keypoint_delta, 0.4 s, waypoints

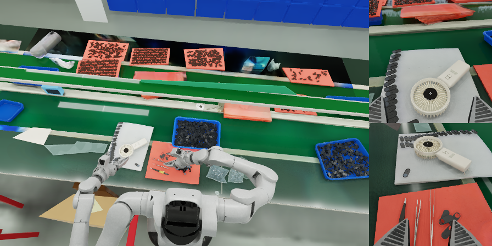R -75 1325 477, -64 74 23, 33 -1 94, 58. L -378 1289 485, 19 62 77, 97 0 -24, 119. Camera 1424, 2 87 49, 100 -3 0

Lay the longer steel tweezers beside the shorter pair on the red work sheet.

R534484489499501494502501503 L500500500505500499496500501
